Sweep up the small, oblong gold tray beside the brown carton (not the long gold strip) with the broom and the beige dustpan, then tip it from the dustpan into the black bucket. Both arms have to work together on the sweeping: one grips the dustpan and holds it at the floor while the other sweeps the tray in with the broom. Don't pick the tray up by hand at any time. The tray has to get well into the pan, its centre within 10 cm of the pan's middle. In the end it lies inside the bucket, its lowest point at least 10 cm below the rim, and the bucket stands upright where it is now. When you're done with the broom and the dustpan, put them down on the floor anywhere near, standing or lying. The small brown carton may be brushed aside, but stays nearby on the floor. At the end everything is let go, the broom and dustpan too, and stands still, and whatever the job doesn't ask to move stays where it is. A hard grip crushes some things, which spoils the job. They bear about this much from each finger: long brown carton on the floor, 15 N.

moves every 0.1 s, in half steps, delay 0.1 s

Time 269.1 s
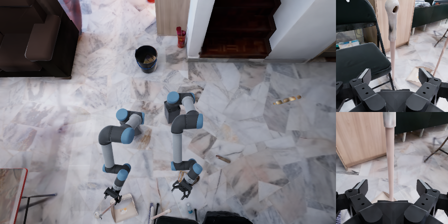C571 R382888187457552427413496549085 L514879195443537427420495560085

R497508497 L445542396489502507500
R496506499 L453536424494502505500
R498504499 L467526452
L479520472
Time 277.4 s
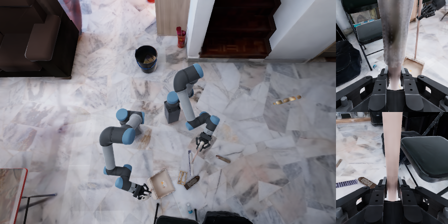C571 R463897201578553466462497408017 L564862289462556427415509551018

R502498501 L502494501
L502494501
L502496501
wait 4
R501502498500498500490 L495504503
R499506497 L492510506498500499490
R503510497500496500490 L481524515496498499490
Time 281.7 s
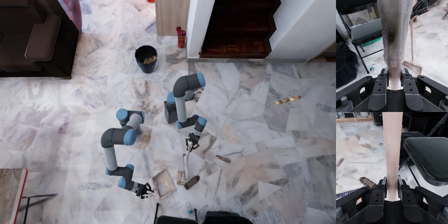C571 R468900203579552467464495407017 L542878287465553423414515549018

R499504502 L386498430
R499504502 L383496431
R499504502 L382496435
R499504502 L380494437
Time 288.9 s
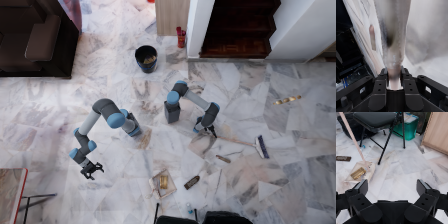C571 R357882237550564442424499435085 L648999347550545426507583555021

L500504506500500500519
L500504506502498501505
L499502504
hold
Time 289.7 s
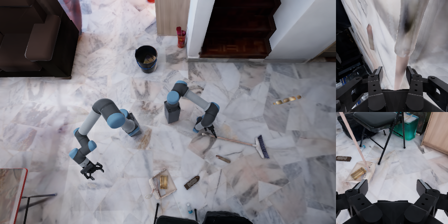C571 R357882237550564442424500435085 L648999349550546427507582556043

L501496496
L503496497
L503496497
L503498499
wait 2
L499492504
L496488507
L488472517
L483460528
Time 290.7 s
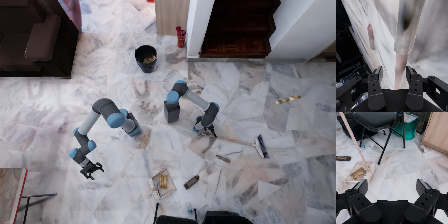C571 R357882237550564442424500435085 L648999348550546427507583556043

L470440536499500502500
L458424539499500504500
L438408529498498508500
L421396517498498512500
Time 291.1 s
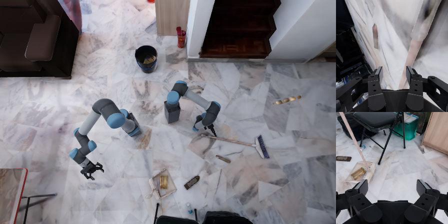C571 R357882237550564442424500435085 L644999352550546426506583556043

L401388489496494520540
L383384465496494526540
L366382432494492534540
L353380407494490538540
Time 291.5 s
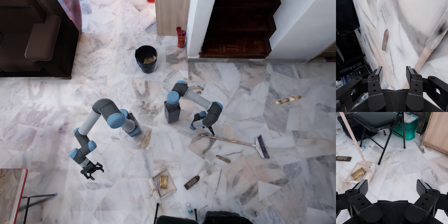C571 R357882237550564442424500435085 L632999350547548426498584554055

L344380390493488542531
L337380379492488544517
L334380374494488544500
L333382371494488546500
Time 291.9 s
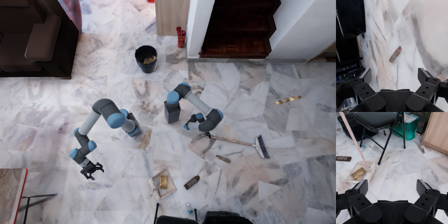C571 R357882237550564442424500435085 L614989336542554427481584551085

L333382371494488546500
L331382371494486546500
L331382371492486546500
L331382371492486546500
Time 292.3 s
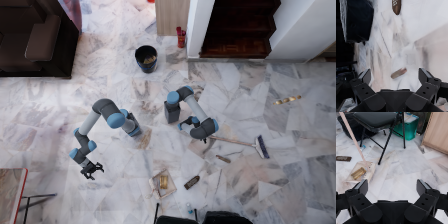C571 R357882237550564442424500435085 L594974319534559427462580547085

L331382371492486546500
L331384371494488546500
L329388370494488546500
L327392372494488546500
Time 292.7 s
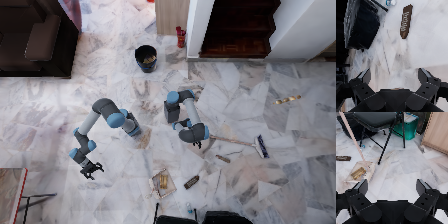C571 R357882237550564442424500435085 L574960303527562426445573541085

L322400372494488546500
L318404373493486548500
L314414374493486548500
L309420374492486550500
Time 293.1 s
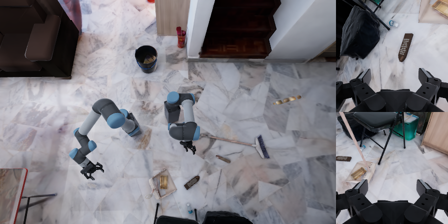C571 R357882237550564442424500435085 L553948287518564425430562535085

L307426376492486550500
L303428374492486552500
L303430374492486552500
L301430372492486552500
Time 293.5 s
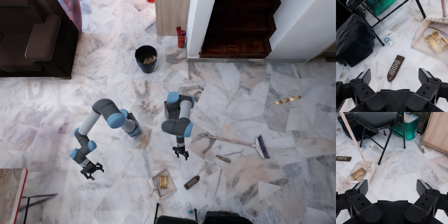C571 R357882237550564442424500435085 L529938271508564423416546529085

L301432372492486552500
L301432372492486552500
L301432372492486552500
L302432370492486552500
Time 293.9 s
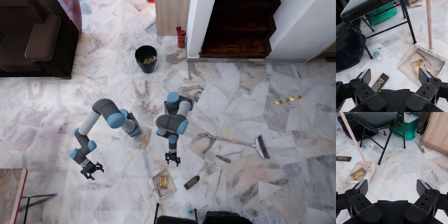C571 R357882237550564442424500435085 L506930256499561421407528522085

L311440369493486548500
L318448367494488546500
L340464369494488540500
L359478375495490534500
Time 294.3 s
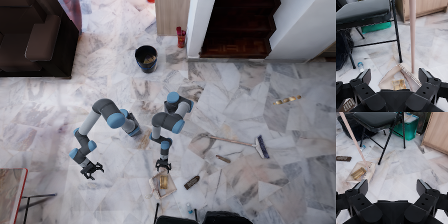C571 R357882237550564442424500435085 L486923241492558419402511517085

L390498390496492526500
L416512402498494520500
L445522424498496512500
L464528440500498506500
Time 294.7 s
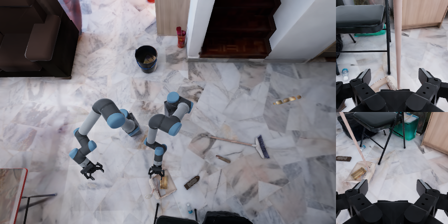C571 R357882237550564442424500435085 L470921226488554417401498513085

L481526460
L490522478
L497518489
L501516496
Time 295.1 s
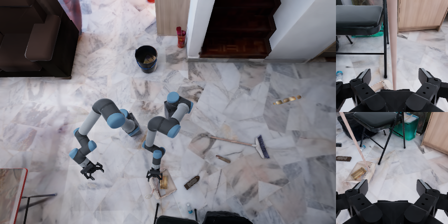C571 R357882237550564442424500435085 L467923221487554417401496513085

L503514499
L504514499
L504512499
L502510501
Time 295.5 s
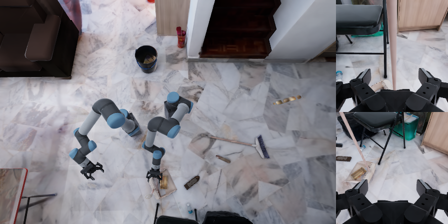C571 R357882237550564442424500435085 L467923221487554417401496513085

L502506501
hold
hold
hold
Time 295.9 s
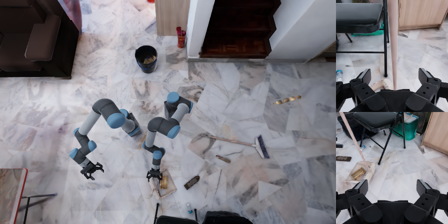C571 R357882237550564442424500435085 L468925221487555417401497513085

hold
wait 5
L497500495500500500466
L497504489500500500466
L496514473500500500466
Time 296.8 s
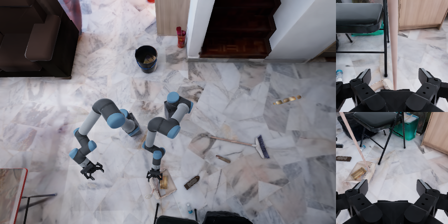C571 R357882237550564442424500435085 L468925221487555417401496513085

L494526458
L491538443500500500478
L489548429500500500491
L487556420
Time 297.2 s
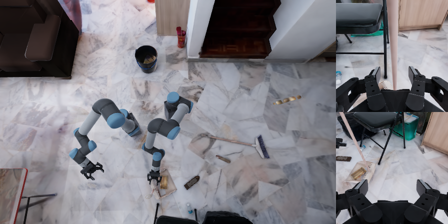C571 R357882237550564442424500435085 L467927216487554417401496513051

L487560416
L488558419
L489554423
L490546438
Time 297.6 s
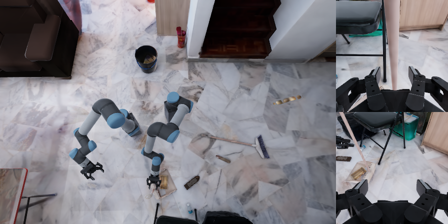C571 R357882237550564442424500435085 L465933206487554417401496513051

L492538451
L495526469502500501460
L498518480502500501460
L499512489502500501460
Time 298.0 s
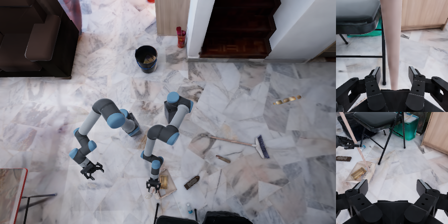C571 R357882237550564442424500435085 L464937201487554417401496513051

L501510496
L501508498501500498461
L501508498501500498475
L502508501501500498484
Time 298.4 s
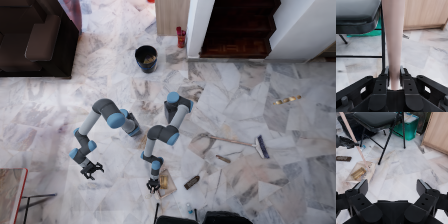C571 R357882237550564442424500435085 L464937200487554417401496513017

L502508501501500498484
L502508501500500500484
L501506503
L501506503
L501506503
L501506503
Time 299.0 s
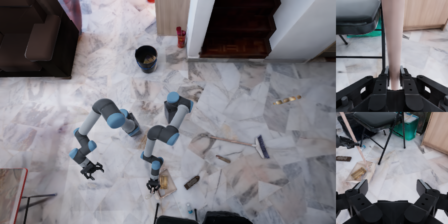C571 R357882237550564442424500435085 L464937200487554417401496513017

L501506503
L501506503
L501506503
L501506503
L501506503
L501506503
L501506503
L501506503
L501500503503500499490
L501494503
L505478504504500495490
L507462504504500493490
L528444511506496489490
L548428515506494489490
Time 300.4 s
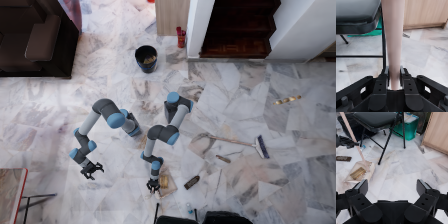C571 R357882237550564442424500435085 L465936200488556418401498513017

L582420526506488487490
L612418536506484487490
L653426553506478489490
L682434566506474489490
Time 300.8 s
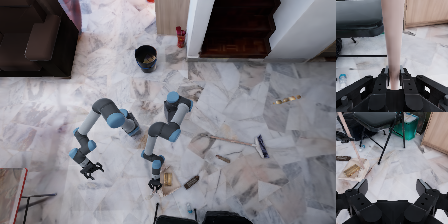C571 R357882237550564442424500435085 L475928203496559419400503508017

L709444583502470492490
L723450596502466494490
L727454610499464497490
L729456619498464499490
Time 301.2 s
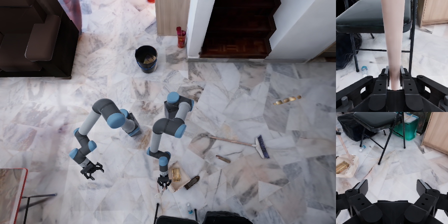C571 R357882237550564442424500435085 L500923213508561421400507495017

L725456632498462499490
L722456640498462499490
L714454652498460499490
L707454660497460501490
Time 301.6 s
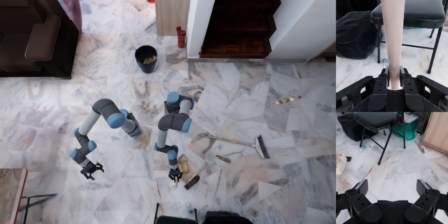C571 R357882237550564442424500435085 L527919229520561423402507480017

L699454672497460501490
L690454680497458501490
L681454690497458501490
L672456697498456499490
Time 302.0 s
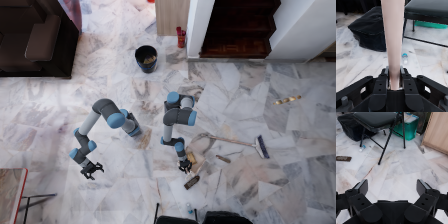C571 R357882237550564442424500435085 L551915249533561428407507464017

L661454706496456499490
L652454714496456499490
L647454719496454499490
L643452717498452499490
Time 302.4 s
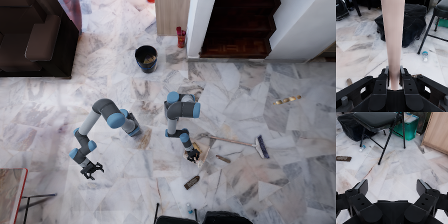C571 R357882237550564442424500435085 L568911271544561434414507449017

L646452714498450499490
L652450710498448499490
L660450704498444499490
L665448699498442499490
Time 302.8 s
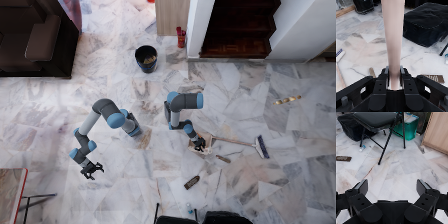C571 R357882237550564442424500435085 L588906299559560446428508431017

L670448697498440499490
L673446696498440499490
L669446701498438499490
L663446707498438499490
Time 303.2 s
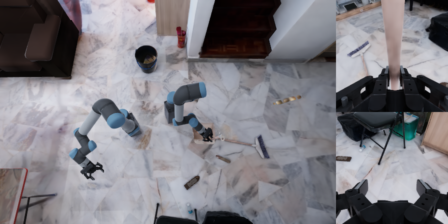C571 R357882237550564442424500435085 L609900322570560462447508415017

L650446715498438499490
L640446721498438499490
L627444729498438499490
L615444734498436499490
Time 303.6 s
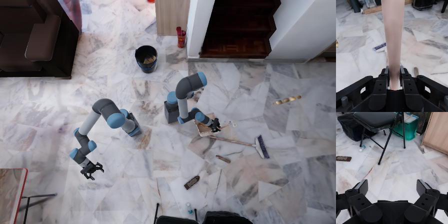C571 R357882237550564442424500435085 L627895348577560481471508405017

L600444741498436499490
L588444746498436499490
L571444751499438497490
L557444755499438497490
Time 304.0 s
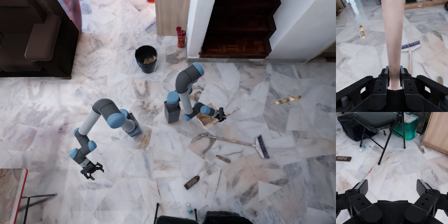C571 R357882237550564442424500435085 L640889377579561502497508400017

L540444758499438497490
L526444760499438497490
L509444761499438497490
L497442761499436497490
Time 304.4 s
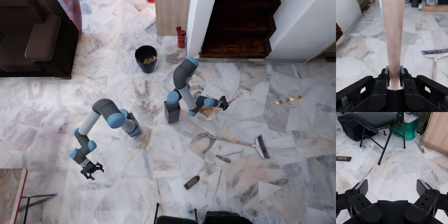C571 R357882237550564442424500435085 L645883408576560522522508403017

L480442760499436497490
L466442758499436497490
L450442755499438497490
L437444753499438497490
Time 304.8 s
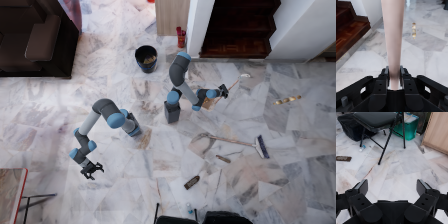C571 R357882237550564442424500435085 L642877439568560542547508412017

L419444747499438497490
L406444743499438497490
L389444736501438498490
L378444732501436498490
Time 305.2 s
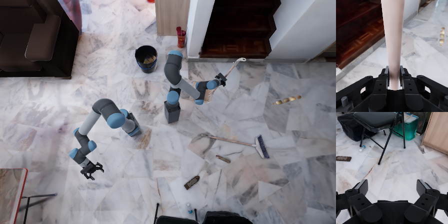C571 R357882237550564442424500435085 L633872469555561557568508427017

L364442723501436498490
L352442715501436498490
L338444705501438496490
L326448697501438496490
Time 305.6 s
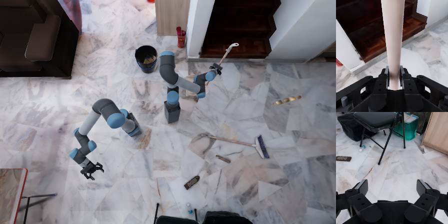C571 R357882237550564442424500435085 L617866495538560570585508447017

L313452684501438496490
L304458675501436498490
L293466663501436498490
L284472652501436498490
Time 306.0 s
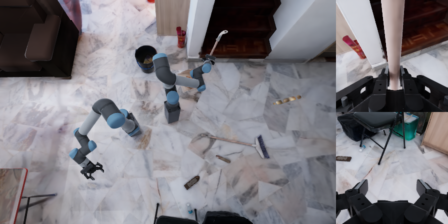C571 R357882237550564442424500435085 L598862515521560577594508468017

L274478638501436498490
L267484625501436498490
L271486608501440498490
L277490593501442498490
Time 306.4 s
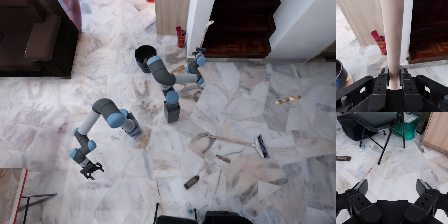C571 R357882237550564442424500435085 L572860533500560580599508494017

L302490574503450499490
L326492560503456499490
L365492543503466499490
L398494531503474499490
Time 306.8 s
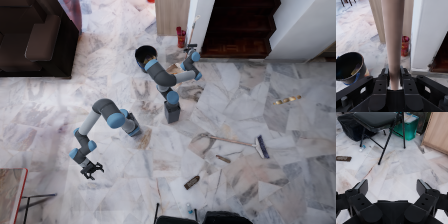C571 R357882237550564442424500435085 L547860543483560578599508515017

L433494519501484498490
L461494511501490498490
L479494506
L491494503
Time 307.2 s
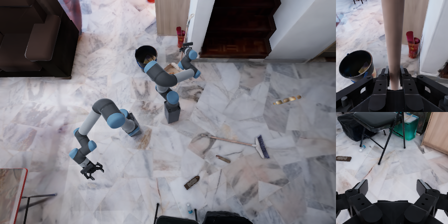C571 R357882237550564442424500435085 L537859545477560576597508524017

L495494503
L497494501
L500496500
hold
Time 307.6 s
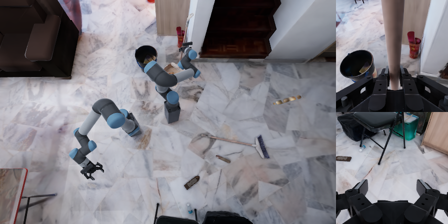C571 R357882237550564442424500435085 L537859546476560576597507524017

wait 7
L494500511
L491500522502502501490
L480498550503504499490
L472498575
L458496613503508497490
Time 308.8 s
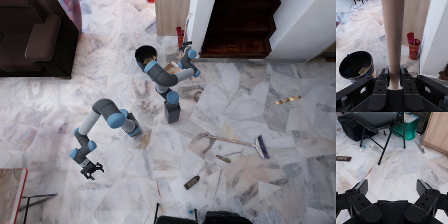C571 R357882237550564442424500435085 L536858549478560577597506523017

L446496642503510497490
L434494676504512495490
L421492702504514495490
L413492720504514495490
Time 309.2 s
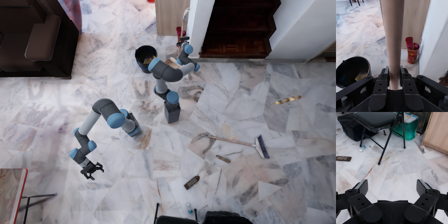C571 R357882237550564442424500435085 L530858566482559578598504519017

L408492729506516495490
L407492735506516495490
L406494737506516495490
L404494736506516495490
